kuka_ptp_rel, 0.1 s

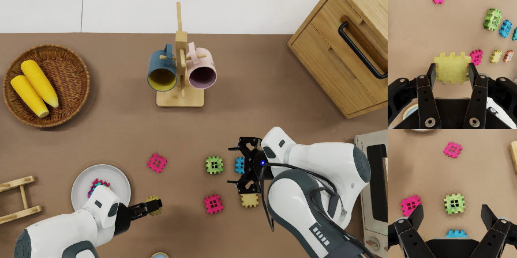R joints -7 2 26 -130 50 135 -99, 496 -103 138, 1 60 -80, 100 -8 -4, 87. L joints -2 -18 -28 -153 -66 141 5, 386 119 119, 11 -55 -83, 28 -78 56, 52. Camera 487 4 911, 15 -1 -99, -2 -100 1

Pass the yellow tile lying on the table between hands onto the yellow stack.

R: PTP_REL {A1 -0.26, A2 0.32, A3 -0.04, A4 0.35, A5 4.07, A6 -2.09, A7 -2.95}
R: GRIP(87.4)
L: PTP_REL {A1 0.27, A2 1.03, A3 1.94, A4 0.97, A5 -2.93, A6 -2.88, A7 4.23}
L: GRIP(42.5)
